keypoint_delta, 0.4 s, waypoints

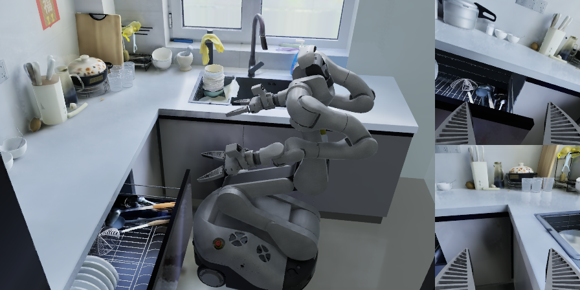R 68 1056 1877, -91 35 23, 25 2 97, 119. L -65 1056 1375, -91 36 22, 10 -31 94, 119. Base. Camera 1109, 0 56 83, 100 0 0

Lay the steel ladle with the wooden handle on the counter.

R500500500501500504499500496 L500500500500502495501499504 B519502496
